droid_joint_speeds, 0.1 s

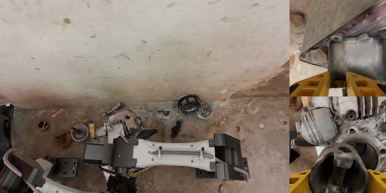R joints 86 108 94 -63 9 73, 48 66 131, 15 21 -97, 22 -96 -17, 58. L joints -112 103 64 -54 -34 86, -24 31 56, 55 -17 -82, 33 95 2, 18. Camera -27 -47 893, 35 2 -94, 0 -100 -2

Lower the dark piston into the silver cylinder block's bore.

[-0.03, -0.04, -0.30, 0.29, -0.01, 0.07, 0.81, 0.00, 0.00, 0.00, 0.00, 0.00, 0.00, 1.00]
